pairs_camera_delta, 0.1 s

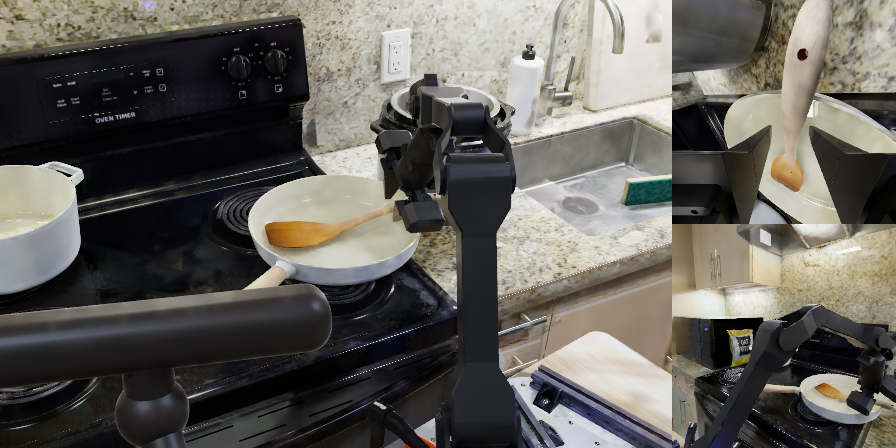R 96 -31 1226, -28 55 78, 25 83 -49, 42. Camera 741, 0 -85 -53

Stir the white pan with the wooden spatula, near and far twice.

position x=+7 y=-14 z=-19 rotation rx=+0.1 ry=+0.0 rz=+0.0 grip=-1
